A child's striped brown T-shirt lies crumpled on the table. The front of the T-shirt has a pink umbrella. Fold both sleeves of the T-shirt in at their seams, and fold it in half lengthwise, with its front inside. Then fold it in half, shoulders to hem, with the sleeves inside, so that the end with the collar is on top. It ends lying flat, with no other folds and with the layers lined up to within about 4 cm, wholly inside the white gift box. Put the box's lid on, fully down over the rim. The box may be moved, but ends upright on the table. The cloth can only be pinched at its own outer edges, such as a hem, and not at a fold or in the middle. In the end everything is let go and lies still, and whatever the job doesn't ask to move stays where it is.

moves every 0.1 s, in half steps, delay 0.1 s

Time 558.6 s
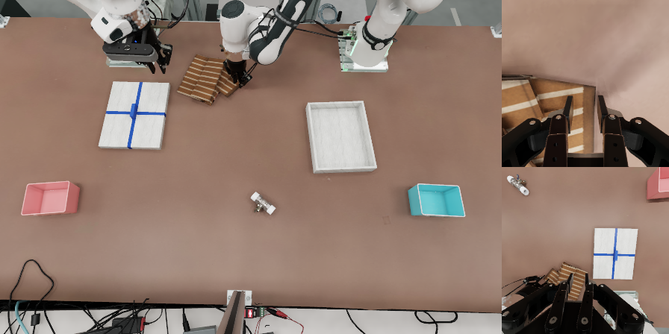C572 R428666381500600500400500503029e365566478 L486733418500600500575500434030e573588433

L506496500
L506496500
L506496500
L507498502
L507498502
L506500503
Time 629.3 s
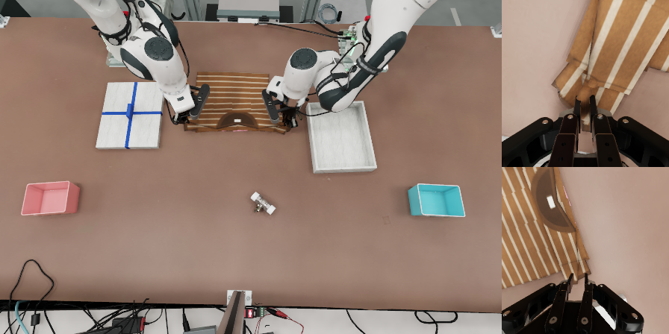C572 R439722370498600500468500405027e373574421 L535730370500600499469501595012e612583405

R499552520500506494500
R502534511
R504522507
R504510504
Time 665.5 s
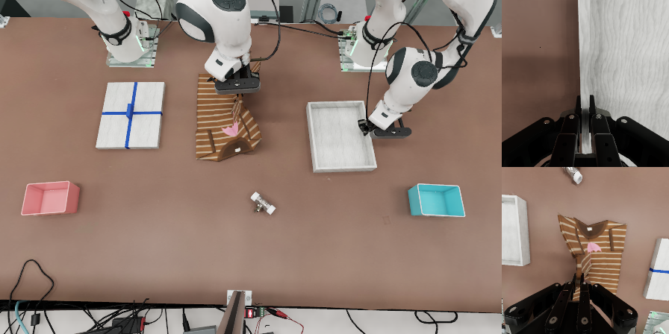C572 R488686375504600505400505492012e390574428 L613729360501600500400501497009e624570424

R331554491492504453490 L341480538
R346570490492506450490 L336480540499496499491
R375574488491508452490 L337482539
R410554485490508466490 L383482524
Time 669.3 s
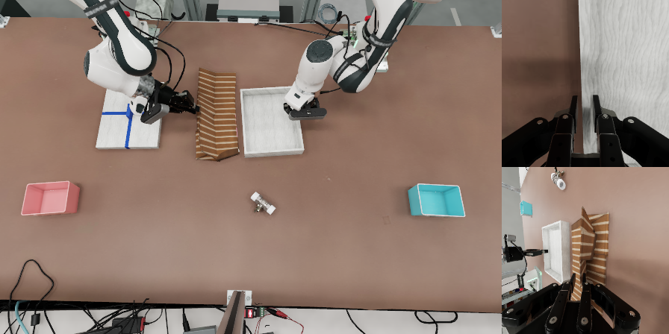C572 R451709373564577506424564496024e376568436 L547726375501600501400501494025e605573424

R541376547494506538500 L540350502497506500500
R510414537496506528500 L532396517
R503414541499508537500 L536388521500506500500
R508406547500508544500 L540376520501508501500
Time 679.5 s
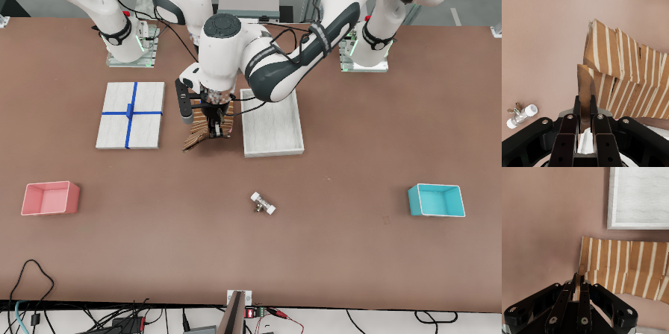C572 R459716420498600504506504400012e383566449 L470677333482597482474513596012e584595407

R531390404493496495490 L542316507494508500490
R558394403496496496490 L561334495497508500490
R583400407497498494490 L581352485499508501490
R622414417497496494490 L621392483504506502490
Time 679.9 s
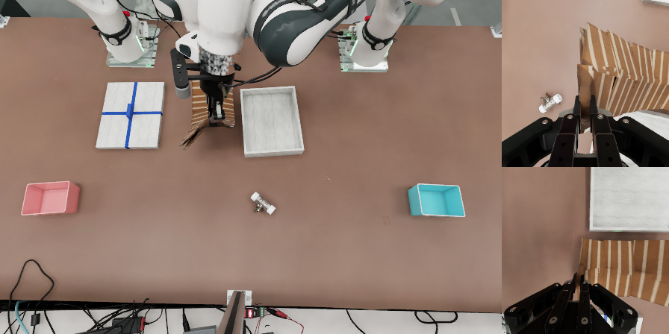C572 R461704408498600501506501400012e381566453 L475652329482595475476520595012e588587412

R652432422499496496490 L652422485507506502490
R678462445 L680458503508504500490
R698484464504500496490 L697484525507504499490
R704510483506500495490 L699510545
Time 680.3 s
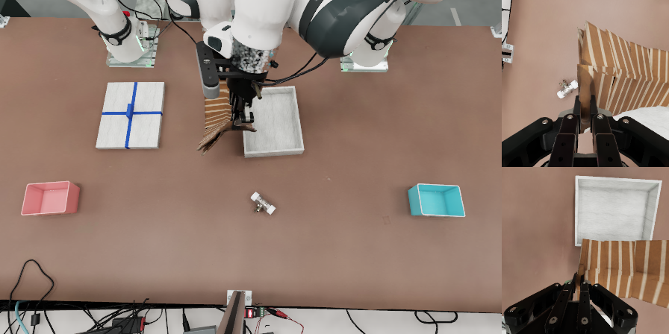C572 R477696398498600497508498400012e385569442 L493641320480595476477519595012e598580415

R703524492507500496490 L697528557
R676552493 L676560563
R652574490 L656586563
R615588486 L616606561496500498490
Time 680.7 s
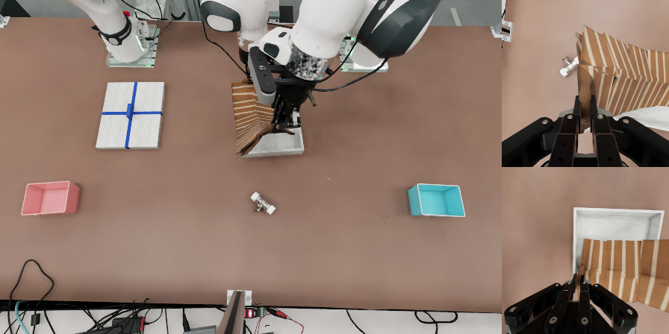C572 R502703399499600501509501400012e398581422 L517644320480596478478518596012e609571425

R586592484 L585614560
R559582481494502497490 L556608557493498501490
R546570479495502494490 L539596557492498500490
R539550477493502493490 L535576549492498500490
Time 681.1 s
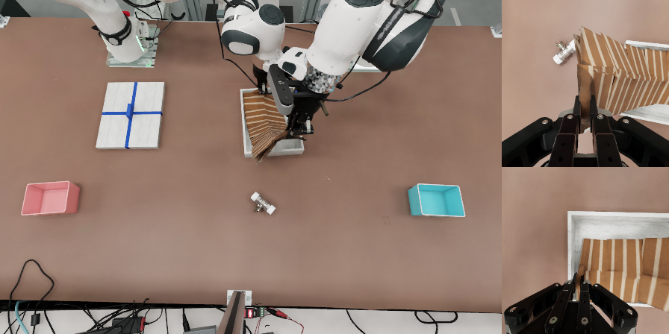C572 R510722400497600503509504400012e410594414 L526661324480595476479520596012e611569430

R535536479493502493490 L532560544490498498490
R535516479493502493490 L531540537492496497490
R536500480493500493490 L531526531492496497490
R530492483492500494490 L530512527494496497490
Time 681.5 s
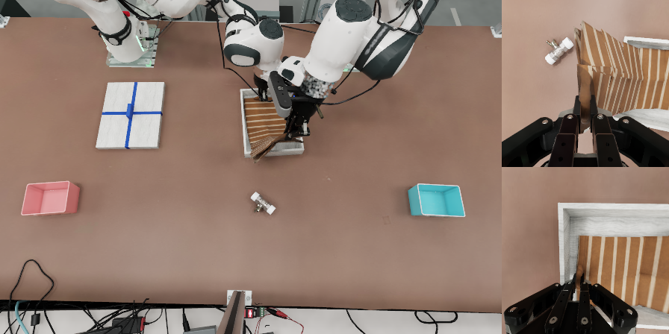C572 R511731399497600503508504400012e413600412 L526671327480594474479522595012e611569430

R529492484492500494490 L529504522494496497490
R527492486495500494490 L529500522497496497490
R527492486495500494490 L529498522497496497490
R526492484495500494490 L529498522497496497490
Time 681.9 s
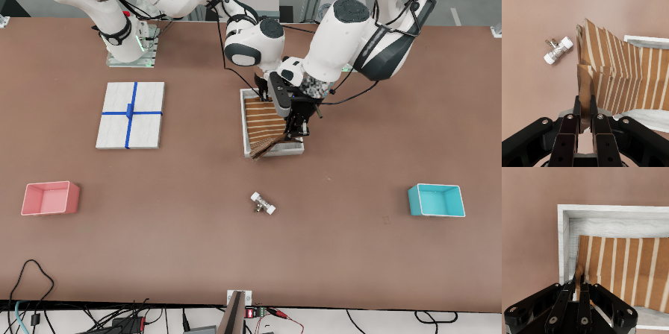C572 R511731399497600502508503400012e413600412 L526673328480594473480523595012e611569431

R526492484495500494490 L529498522497496497490
R523492487496502496490 L527498521
R517492492 L528498518
R512492495 L524498514
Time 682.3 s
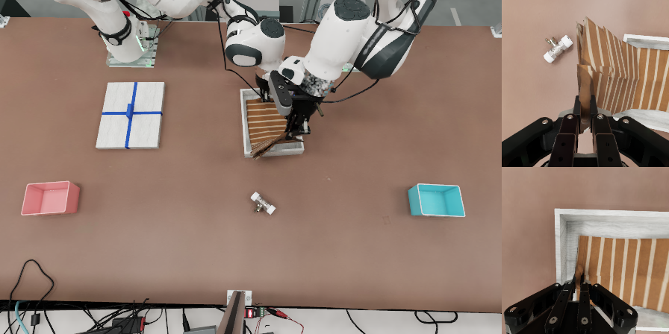C572 R513731398499600501508501400012e414600412 L527673329480594472479524595012e611568432

R507492496 L517500509
R503492497 L508502503
R500492500
R499494499 L496504496
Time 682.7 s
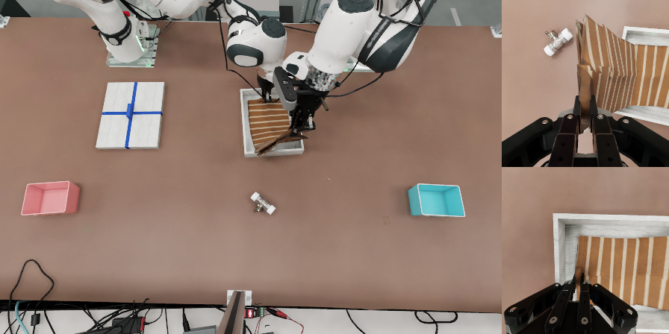C572 R515731397500600500508500400012e414601412 L531672331482594471478525594012e612567436

R497494500 L493502495
R497494500 L492502497
R497494500 L492502497
R497494500 L492502497
R497494500 L492502497
R497494500 L492502497
R497494500 L492502497
R496494501 L492502497
R496496501 L492502497
R497498503 L492502497
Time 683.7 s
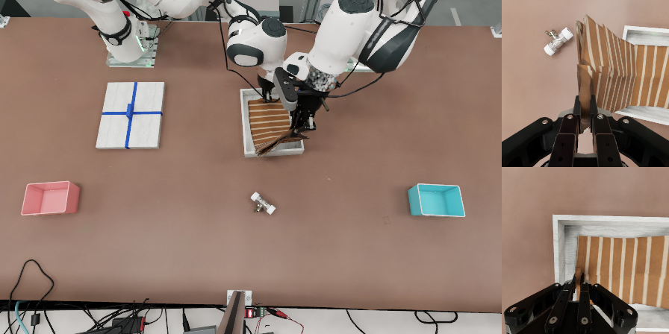C572 R515730397500600500507500400012e414601413 L531672331482594471478525594012e612567435

R496500504 L493500498
R496500504 L494500500
R496500504
R496500504
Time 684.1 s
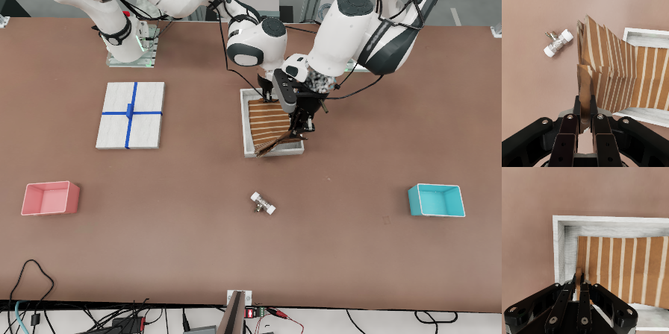C572 R515730397500600500507500400012e414601413 L530672330481594471478525594012e612567434

R496500504
R496500504
R496500504
R496500501
hold
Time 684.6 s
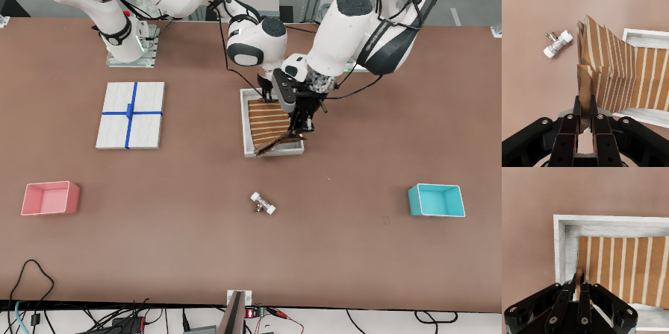C572 R515730397500600500508500400012e414601413 L530672330481594471478525594012e612568434

hold
hold
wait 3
R500500500500500500518
R500500500500500500518
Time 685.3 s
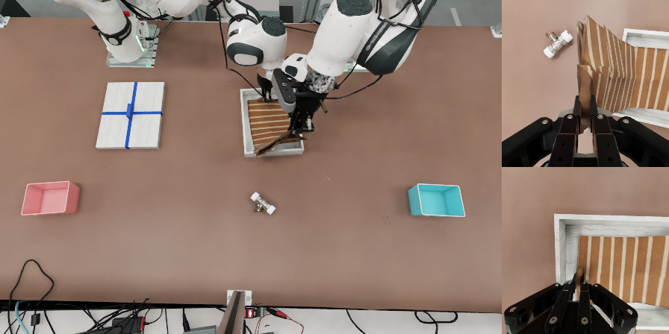C572 R515730397500600500508500400012e414600413 L530672330481594471478525594012e612568434

R500500500500500500518
R500500500500500500510
hold
hold
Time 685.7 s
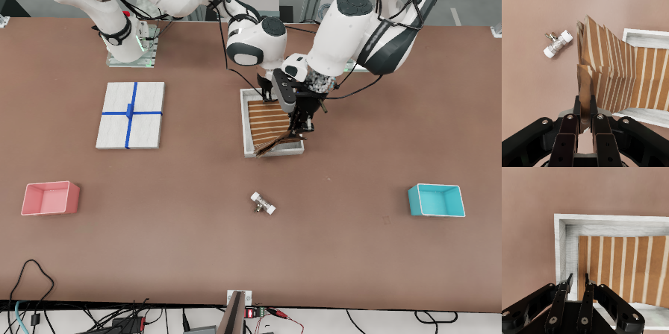C572 R515730397500600500508500400030e414600413 L530672330481594471478525594012e612568434

hold
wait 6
R499464499 L502502509497500500490
R499428499 L501506516
R476404498 L500510524494502500490
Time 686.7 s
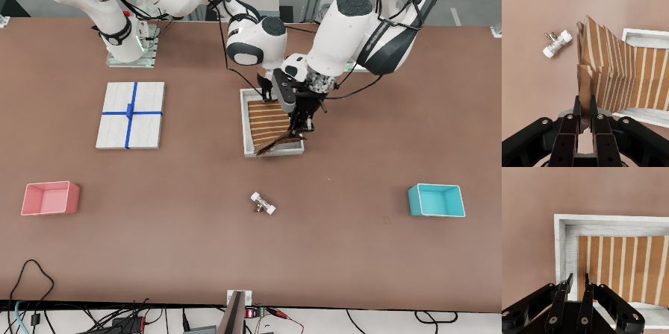C572 R515728397499600499508499400030e413599413 L529673330481594472478524595012e612567434

R453392500 L502514528493502501490
R404404496 L503514530490502501490
R360422493 L504514531489502502490
R325438488504496499500 L506512533487502501490
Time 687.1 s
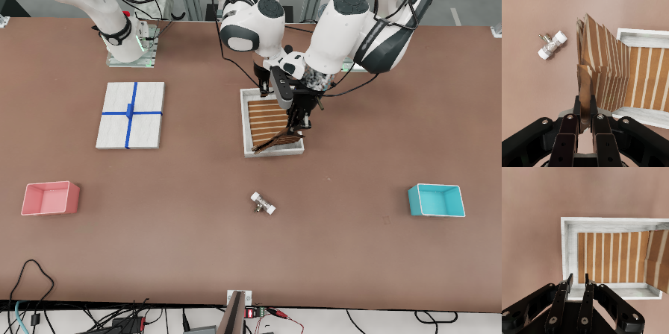C572 R509714396499600498506498400030e406590417 L528675334481594471480525595012e612567436

R312446486503496497500 L506512533487502501490
R308450484502500496500 L507512543483502499490
R311450484500502494500 L505512553479502498490
R317462484499522496500 L504514575470502497490
